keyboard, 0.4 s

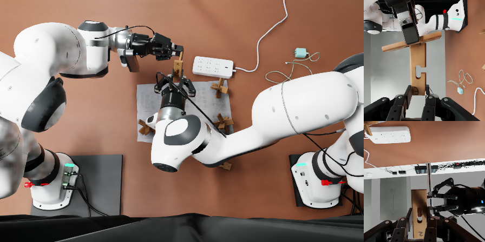R -6 782 445, 10 24 97, -99 -3 11, 27. L 0 790 540, 99 0 -17, 0 100 1, 27. Camera 1102, 1 94 33, 100 -1 0

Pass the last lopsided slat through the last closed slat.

R> a3 f6 i1 e1 x27 L> a1 f1 s1 x27
